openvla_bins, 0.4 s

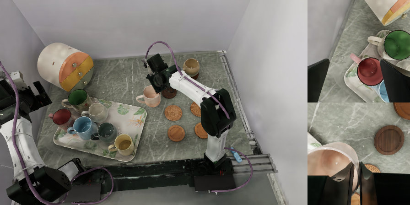R 18 -71 934, -25 2 97, 84 -50 22, 7. L -509 -6 767, -34 -33 88, 90 -38 20, 91. Camera 909, -2 -50 -87

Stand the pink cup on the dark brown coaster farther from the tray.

164 117 136 128 133 137 0 128 128 128 128 128 128 252
